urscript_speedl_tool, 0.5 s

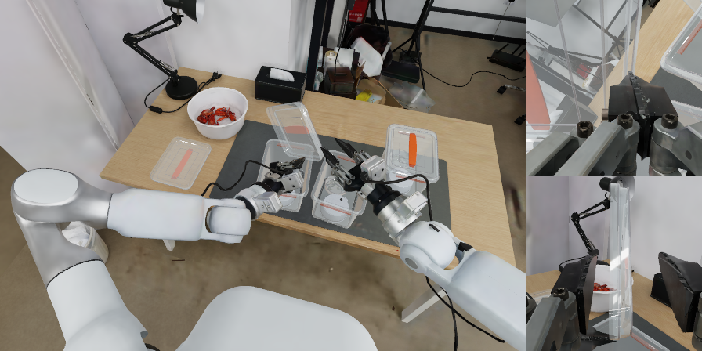R 156 557 484, -55 -5 83, 83 -9 55, 41. L 107 688 549, 62 19 76, 42 74 -53, 2. Camera 924, 0 81 58, 100 1 0

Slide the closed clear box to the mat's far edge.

speedl(in_tool([-0.003, -0.001, 0.017, -0.01, -0.01, 0.02]), a=5) # right
rq_move(153) # right
speedl(in_tool([0.000, 0.000, 0.000, 0.00, 0.00, 0.00]), a=5) # left
rq_move(255) # left
